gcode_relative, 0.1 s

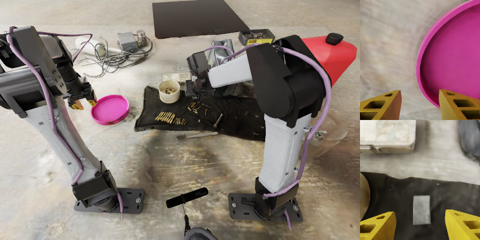R 454 -31 51, 65 11 -75, 16 -99 0, 45. L 330 409 65, -1 0 -100, 42 -91 0, 36. Camera -107 5 553, 61 4 -79, 5 -100 -1

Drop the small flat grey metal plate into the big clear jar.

T1 G91 G1 X1.6 Y0.3 Z-8.6 A-0.1 B0.1 C-0.2 S44.8
T2 G91 G1 X0.2 Y0.4 Z-10.0 A-0.2 B-0.1 C0.3 S34.8
